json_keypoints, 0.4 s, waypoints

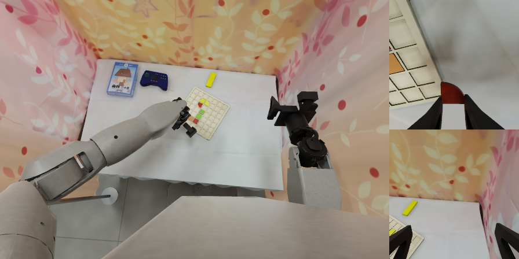R 442 -248 351, 92 -1 -38, -1 -100 0, 89. L 458 146 56, 8 14 -99, -70 71 4, 23. Base. Head 0 74. Camera 159 59 942, 28 0 -96, 1 -100 0
{"right": {"points": [331.4, -247.6, 396.6, 442.6, -193.8, 350.7, 442.0, -302.9, 350.9]}, "left": {"points": [448.0, 129.4, 174.6, 442.3, 161.0, 57.0, 472.7, 130.4, 55.2]}, "base": [0.0, 0.0, 0.000], "head": [0.000, 1.287]}

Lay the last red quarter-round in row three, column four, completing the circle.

{"left": {"points": [510.4, 24.1, 167.1, 505.4, 60.1, 50.9, 538.2, 36.0, 49.2]}, "head": [0.000, 1.285]}
